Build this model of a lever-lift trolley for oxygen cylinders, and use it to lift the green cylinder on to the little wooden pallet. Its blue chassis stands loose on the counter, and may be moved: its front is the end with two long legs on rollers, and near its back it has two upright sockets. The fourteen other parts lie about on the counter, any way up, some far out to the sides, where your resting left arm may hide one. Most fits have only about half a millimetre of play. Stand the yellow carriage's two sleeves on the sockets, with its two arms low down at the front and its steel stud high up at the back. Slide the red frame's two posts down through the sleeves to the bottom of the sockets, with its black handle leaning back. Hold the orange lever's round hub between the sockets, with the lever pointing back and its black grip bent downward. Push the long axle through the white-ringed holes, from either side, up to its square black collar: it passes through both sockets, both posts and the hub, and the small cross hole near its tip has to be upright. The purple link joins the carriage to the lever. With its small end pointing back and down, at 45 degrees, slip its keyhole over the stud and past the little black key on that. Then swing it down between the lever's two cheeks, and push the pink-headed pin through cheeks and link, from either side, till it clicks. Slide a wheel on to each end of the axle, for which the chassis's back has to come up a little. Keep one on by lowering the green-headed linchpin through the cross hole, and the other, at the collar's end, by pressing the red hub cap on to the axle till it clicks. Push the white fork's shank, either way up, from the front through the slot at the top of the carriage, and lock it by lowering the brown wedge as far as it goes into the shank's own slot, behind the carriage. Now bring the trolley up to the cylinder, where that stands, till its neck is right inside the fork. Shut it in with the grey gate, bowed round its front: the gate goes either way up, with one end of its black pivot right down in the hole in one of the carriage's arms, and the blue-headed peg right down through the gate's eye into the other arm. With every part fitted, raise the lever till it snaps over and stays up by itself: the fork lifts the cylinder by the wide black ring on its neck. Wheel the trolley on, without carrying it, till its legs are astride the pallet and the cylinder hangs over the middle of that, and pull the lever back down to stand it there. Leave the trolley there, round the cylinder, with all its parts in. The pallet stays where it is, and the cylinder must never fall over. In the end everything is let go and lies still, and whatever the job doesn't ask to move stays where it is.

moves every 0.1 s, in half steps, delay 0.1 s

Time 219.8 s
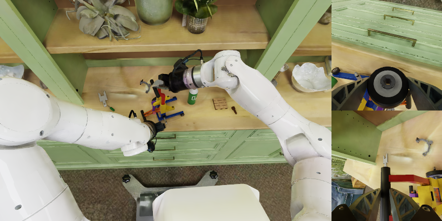C560 R485651360423559523563574524015e597623289 L486694336517584551407530481056e435565281

L555502492504488483490
L548502494504490488490
L542500503506488487490
L547502496505492486490
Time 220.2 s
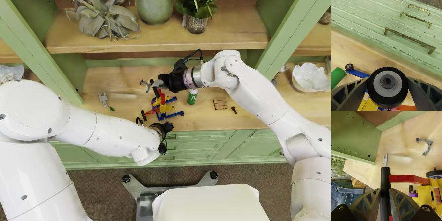C560 R485651360423559523563574524015e597623289 L494695336519580556412539474056e435571285

L538502497504492488490
L528500498503494492490
L518502505
L514502512501500496490
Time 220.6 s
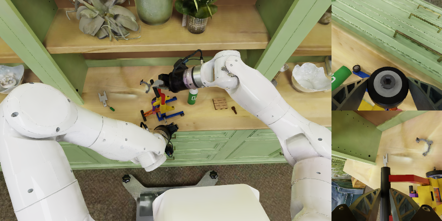C560 R485651360423559523563574524015e597623289 L499696336521578559416545470056e436576287

L511502515501498496490
L510504514
L510504514502498497490
L511502512
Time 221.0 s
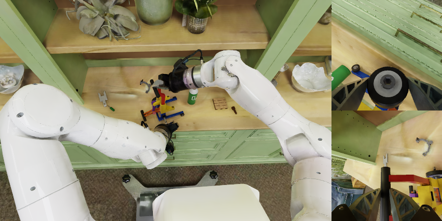C560 R485651360423559523563574524015e597623289 L499697338521577560417546469056e436578288

L511498505
L510496502
L509496501
L509496501
L509496501
L509496501
L509496501
L507496500
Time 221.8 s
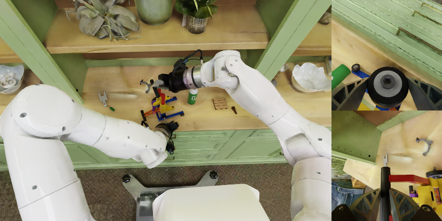C560 R485651360423559523563574524015e597623289 L500698339521577560417547469056e436579288

L504498501
hold
hold
L500502503497500498490
L500504507495502497490
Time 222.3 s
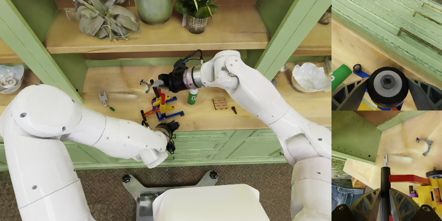C560 R485651360423559523563574524015e597623289 L501698339522577559417547469056e436579288

L496500509
L494498508
L495498504
L495498504
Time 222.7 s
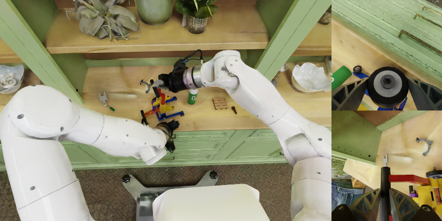C560 R485651360423559523563574524015e597623289 L501698340523578559418548469056e435579288

L496500502
L496500502
L496500502
L496500502
L496500502
L496500502
L496500502
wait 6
L497500505
L492500511
L491500516
L493500517
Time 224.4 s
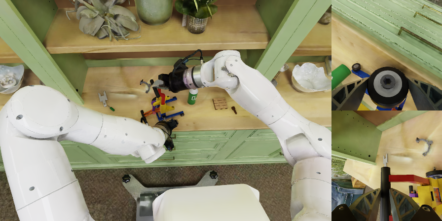C560 R485651360423559523563574524015e597623289 L499698342523578558418548469056e435579288

L498500510
L494498513
L496500512
L496500512
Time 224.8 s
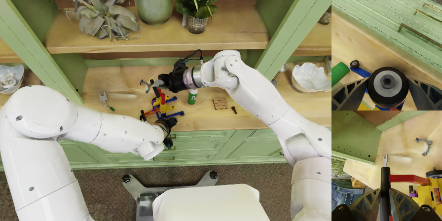C560 R485651360423559524563574524015e597623289 L498698345523578558418548469056e434579288

L495500511
L496500512
L496500509
L499500504
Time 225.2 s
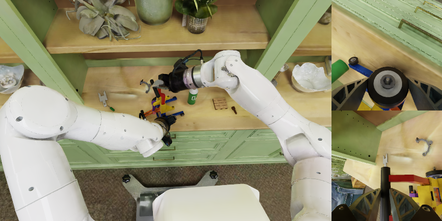C560 R485651360423559524563574524015e597623289 L498698346523578558418548469056e434579287

hold
hold
hold
L497500508
L495500511
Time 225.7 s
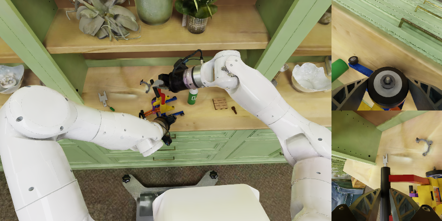C560 R485651360423559524563574524015e597623289 L498698347523578559418548469056e434579287

L496500509
L497500508
L496500512502498501490
L498500510
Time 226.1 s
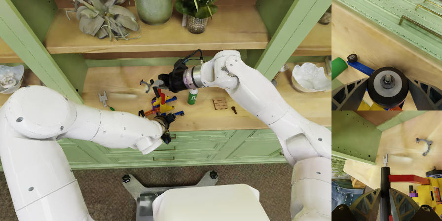C560 R485651360423559524563574524015e597623289 L497698349523578558418548469056e434579287

L498500506
hold
hold
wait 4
L500498500500500500514
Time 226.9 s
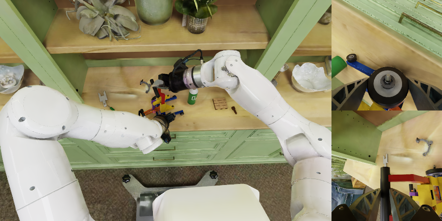C560 R485651360423559524563574524015e597623289 L497698349522578559418547469056e434579288

L500498500500500500508
L502498501500500500506
L504500498
L505500496
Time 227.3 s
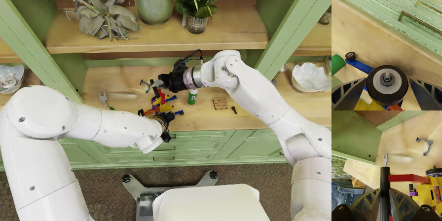C560 R485651360423559523563574524015e597623289 L496698350521577560418547468064e434579288

L506500495
L504490488
L500480478
L496466471
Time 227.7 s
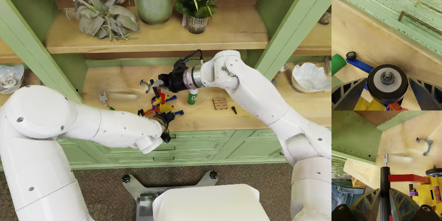C560 R485651360423559523563574524015e597623289 L496697349522577560418547468064e434578287

L492462465
L493478475
L495496487
L497504493
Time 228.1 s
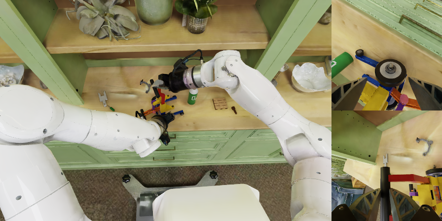C560 R485651360423559523563574524015e597623289 L495691345522577560418548469064e431573284

L499504494
L499504494
L499504494
L499504494
L499502494
L501500496
hold
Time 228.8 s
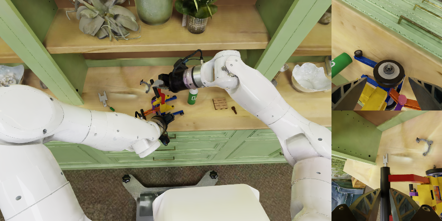C560 R485651360423559523563574524015e597623289 L495691345522577559418548469064e431573284

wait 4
R496504502
R494506505498500496490
R492508504496500495490
R493506503499500494490
R496504502
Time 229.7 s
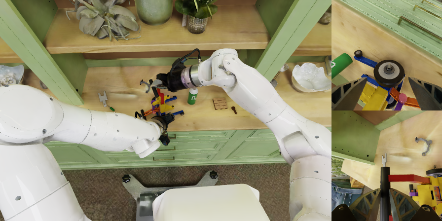C560 R483652361424561523565572523015e595623290 L495691345522577559418547469064e431573284

hold
hold
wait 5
R500502500500500500514
R501502498500500500513
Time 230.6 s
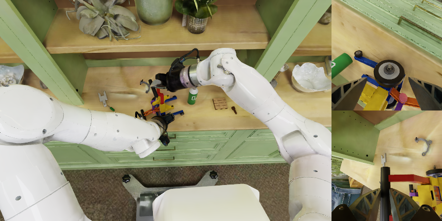C560 R483652361425561523566572523015e595622291 L495691345522577559418547469064e431573284

R501500498498500499510
hold
hold
R500504497
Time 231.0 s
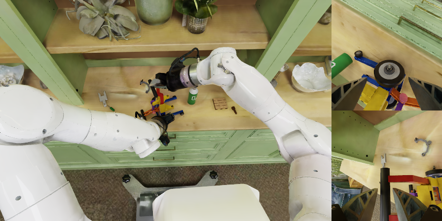C560 R483652361425562523566572523026e595622290 L495691345522577559418547469064e431573284

R512494494
R523484492
R536470491
R541462487
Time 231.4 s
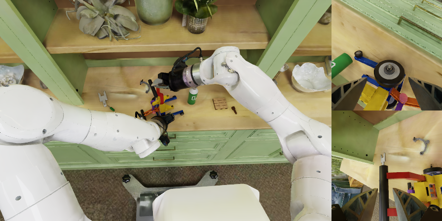C560 R486650360425562522566572522026e597621290 L495691345522577559418547469064e431573284

R527476492
R509490497
hold
hold
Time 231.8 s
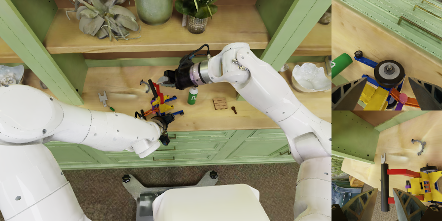C560 R490646359425562523566572522026e601619288 L495691345522577559418547469064e431573284

hold
R521520498508494491514
R541538497520490482514
R552548495520488478507
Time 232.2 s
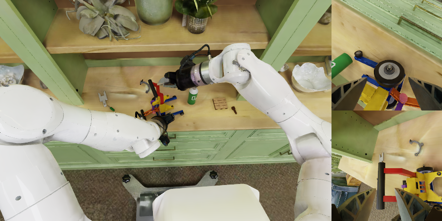C560 R494648359427564524569567528035e602619287 L495691345522577559418547469064e431573284

R551548489518486478500
R538536495510492485500
R539536493509490487500e525480486
R549542493513484482500e530474485
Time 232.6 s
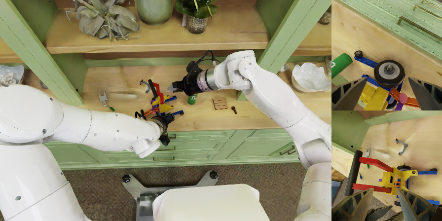C560 R503656358434570527574554541039e606619284 L495691345522577559418547469064e431573284

R547536496510490482500
R542532495511488484500
R552536495514482480500
R538528495508488486500e517474493
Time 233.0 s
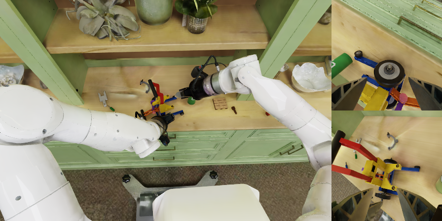C560 R515665358442577527575537555039e611615281 L495691345522577559418547469064e431573284

R539526496506488485500e516460494
R556530500512480476500
R542522500506488485500
R542520500505488486500
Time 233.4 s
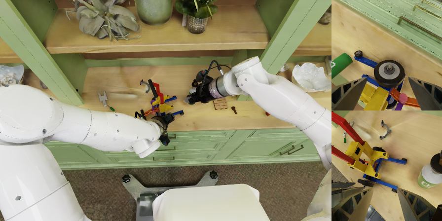C560 R523670357449582526573525564039e614609280 L495691345522577559418547469064e431573284

R557526498508480479500e509458497
R572530499507480473500e508450499
R572526499507480473500
R543514501504488483500
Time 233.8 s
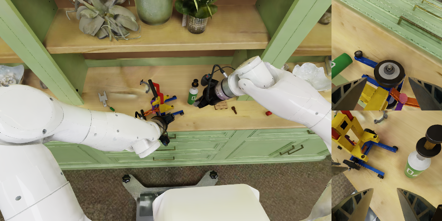C560 R535675356460588524565509576039e615602279 L495691345522577559418547469064e431573284

R543514501501488484500
R559518500502480477500e496458502
R570520498502478472500e496448502
R573518500503478471500
